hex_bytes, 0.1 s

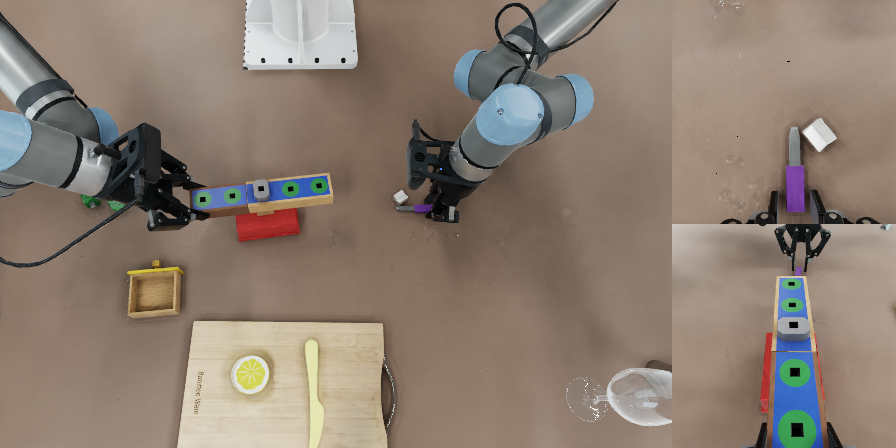R -206 705 340, 64 76 10, 15 0 -99, 49. L 218 787 378, -12 99 1, 2 0 100, 31. Camera 803, 4 92 39, 100 -4 0

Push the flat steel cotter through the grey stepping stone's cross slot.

800800800800800800E7E7FE7FC7FC800800800B11
